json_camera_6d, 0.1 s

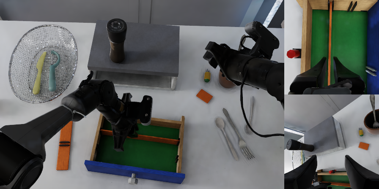R 181 -80 710, -34 -24 91, 77 48 42, 54. L -24 106 845, 36 51 79, -12 86 -50, 15. Camera 861, 3 -48 -87
{"right": {"position": [0.181, -0.080, 0.710], "rotation": [0.542, -0.840, -0.024, 0.770, 0.485, 0.416], "gripper": 0.054}, "left": {"position": [-0.024, 0.106, 0.845], "rotation": [0.927, -0.084, -0.366, -0.120, 0.858, -0.500], "gripper": 0.015}}

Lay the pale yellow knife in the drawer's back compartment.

{"right": {"position": [0.181, -0.080, 0.710], "rotation": [0.542, -0.840, -0.026, 0.770, 0.484, 0.417], "gripper": 0.054}, "left": {"position": [-0.051, 0.076, 0.823], "rotation": [0.934, -0.174, -0.312, -0.001, 0.871, -0.491], "gripper": 0.015}}
